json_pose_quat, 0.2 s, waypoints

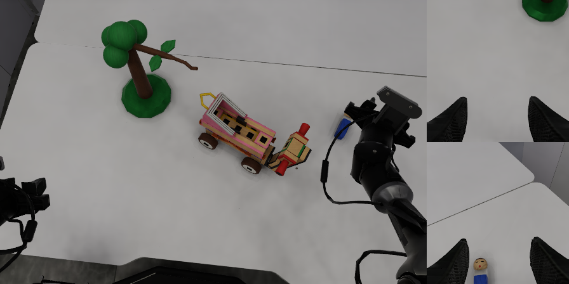R 489 -339 185, 79 -34 -51, -42 -91 -4, 47. L 200 333 258, 57 7 -82, 13 -99 0, 49. Camera 108 -23 870, 34 5 -94, 15 -99 0
{"right": {"position": [0.489, -0.339, 0.185], "rotation": [0.088, 0.846, -0.197, 0.487], "gripper": 0.047}, "left": {"position": [0.200, 0.333, 0.258], "rotation": [0.019, -0.951, -0.064, -0.301], "gripper": 0.049}}

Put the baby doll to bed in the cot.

{"right": {"position": [0.483, -0.314, 0.121], "rotation": [0.073, 0.883, -0.178, 0.429], "gripper": 0.048}}
